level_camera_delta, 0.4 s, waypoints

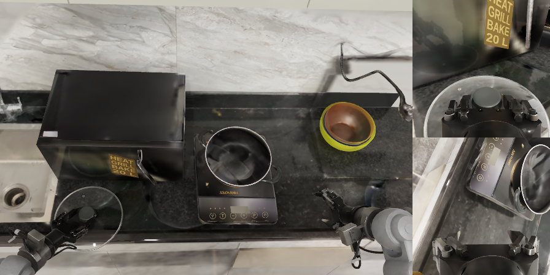R 396 1079 439, -27 82 51, -38 -58 72, 86. L -325 1214 456, 44 47 76, 87 0 -50, 53. Camera 1250, 4 85 53, 100 -5 0

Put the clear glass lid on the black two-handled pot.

R500500500500500500501 L501451489501500500481
